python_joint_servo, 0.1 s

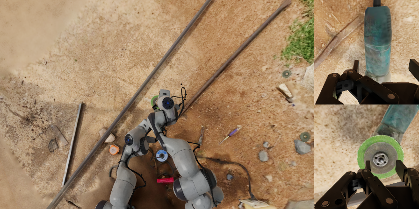R joints 10 27 -11 -102 16 135 -26, 684 -293 143, 12 9 -99, -25 97 6, 48. L joints -31 37 -9 -99 -39 155 10, 564 -206 97, 9 -53 -84, 29 82 -49, 88. Camera 609 -252 1548, 5 -2 -100, -39 -92 0
right.servo_j([0.170, 0.479, -0.197, -1.786, 0.271, 2.364, -0.453])
right.gripper.move(0.048)
left.servo_j([-0.546, 0.654, -0.163, -1.722, -0.683, 2.706, 0.169])
left.gripper.move(0.088)

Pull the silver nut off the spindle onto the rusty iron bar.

right.servo_j([0.155, 0.484, -0.185, -1.765, 0.290, 2.344, -0.473])
left.servo_j([-0.541, 0.658, -0.172, -1.707, -0.693, 2.693, 0.188])
